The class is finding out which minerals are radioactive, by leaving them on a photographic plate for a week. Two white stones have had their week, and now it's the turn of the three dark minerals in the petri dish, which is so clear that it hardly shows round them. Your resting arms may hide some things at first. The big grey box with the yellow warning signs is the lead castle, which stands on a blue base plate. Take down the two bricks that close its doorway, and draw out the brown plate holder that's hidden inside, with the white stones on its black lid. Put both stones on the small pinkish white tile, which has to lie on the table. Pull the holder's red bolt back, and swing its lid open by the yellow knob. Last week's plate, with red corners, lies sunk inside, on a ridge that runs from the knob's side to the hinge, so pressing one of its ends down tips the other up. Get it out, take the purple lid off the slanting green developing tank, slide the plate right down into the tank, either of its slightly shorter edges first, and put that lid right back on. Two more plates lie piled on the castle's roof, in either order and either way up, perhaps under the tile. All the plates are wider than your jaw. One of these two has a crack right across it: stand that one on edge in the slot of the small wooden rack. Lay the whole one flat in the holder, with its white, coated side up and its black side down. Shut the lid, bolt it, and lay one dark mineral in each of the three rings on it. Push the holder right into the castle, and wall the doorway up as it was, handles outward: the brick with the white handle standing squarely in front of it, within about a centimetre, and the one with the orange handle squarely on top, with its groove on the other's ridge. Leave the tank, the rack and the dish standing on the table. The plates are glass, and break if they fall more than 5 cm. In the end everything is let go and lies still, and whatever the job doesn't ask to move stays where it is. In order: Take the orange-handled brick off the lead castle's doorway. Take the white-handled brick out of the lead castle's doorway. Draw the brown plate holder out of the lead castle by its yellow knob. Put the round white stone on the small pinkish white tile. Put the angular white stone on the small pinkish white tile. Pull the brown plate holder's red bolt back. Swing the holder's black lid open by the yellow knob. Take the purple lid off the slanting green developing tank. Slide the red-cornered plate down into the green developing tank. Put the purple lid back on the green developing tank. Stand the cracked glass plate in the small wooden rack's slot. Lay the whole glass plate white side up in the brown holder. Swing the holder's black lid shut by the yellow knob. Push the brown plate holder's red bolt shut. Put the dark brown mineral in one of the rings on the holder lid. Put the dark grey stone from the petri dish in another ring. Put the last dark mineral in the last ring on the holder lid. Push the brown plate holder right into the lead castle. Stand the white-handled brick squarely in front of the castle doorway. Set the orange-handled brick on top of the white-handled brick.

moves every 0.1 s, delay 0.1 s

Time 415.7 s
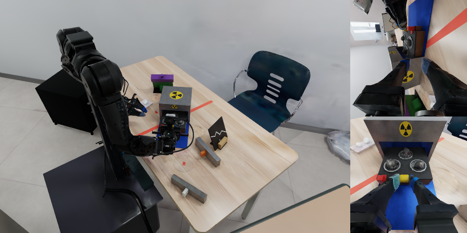C543 R502692448509536593600500490018e468637371 L470686460588541477459591504022e386627481

R511499531e511502523
R511499533e512501525
R510499534
R510498534
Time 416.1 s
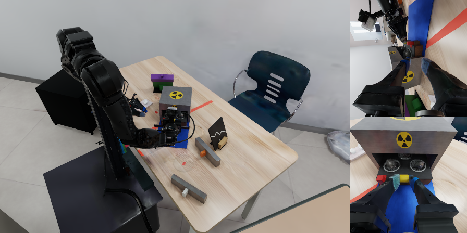C543 R503692460509536593600500490018e471637380 L470686460588541477459591504022e386627481

R510498528
R509498522
R508498517
R508498515
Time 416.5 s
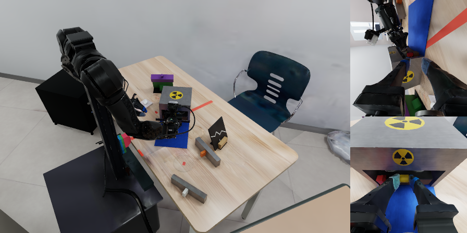C543 R504692469509537593600500490018e473637388 L470686460588541477459591504022e386627481

R508498509500502499519
R507498504500502499519
R508496503502503498515
R511491504503503498500
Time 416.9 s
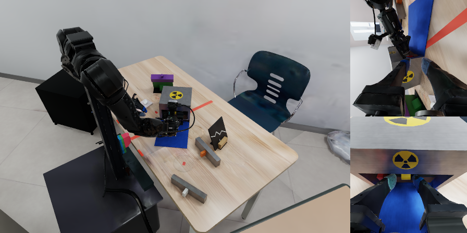C543 R503694470508539592600500492035e473637391 L470686460588541477459591504022e386627481

R511491504503503498500
R511491504503503498500
R510492503503503498500
R507495502502502499500
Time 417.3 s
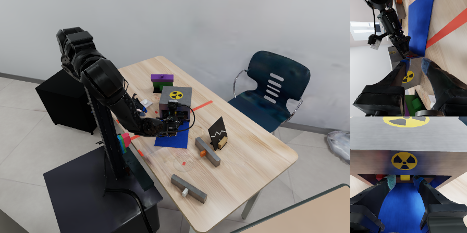C543 R504693471509538592600499491035e474637391 L470686460588541477459591504022e386627481

R504497501
R503498501
hold
hold
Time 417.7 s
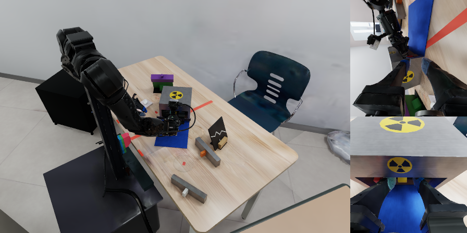C543 R505692471510537592599499490035e473637390 L470686460588541477459591504022e386627481

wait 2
R499496491
R498493482
R498491467500501500507
R497489459499501500507
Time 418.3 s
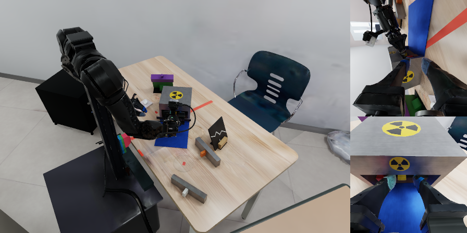C543 R506689465512536593599499488038e471637382 L470686460588541477459591504022e386627481

R498491447497502501500
R499491440497503501500
R500494436496504501500
R499495436495504502500
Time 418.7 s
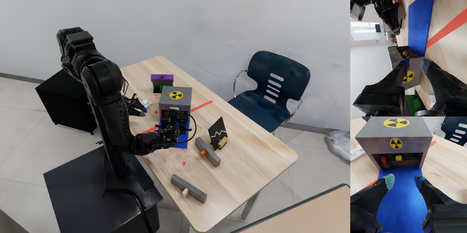C543 R507685442517540590598500482042e467633363 L470686460588541477459591504022e386627481

R498496436494505502500e497470454
R499497436494505502500e499467458
R498500436493505502500
R499500436493507502500
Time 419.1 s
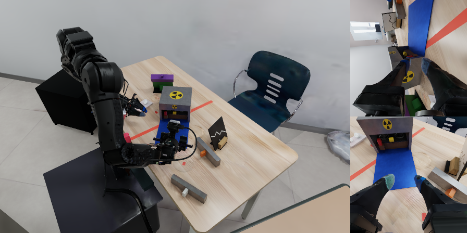C543 R508684419522546586597501474042e466623348 L470686460588541477459591504022e386627481

R500501435492507502500
R500502435492507502500
R500505434491508503500
R500507433490509503500
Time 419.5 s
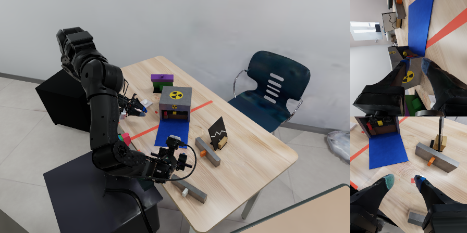C543 R508684394531554579593500463042e464612339 L470686460588541477459591504022e386627481

R501509433491509504500
R502511433491510504500
R503514440491510504500
R503515447492510505500
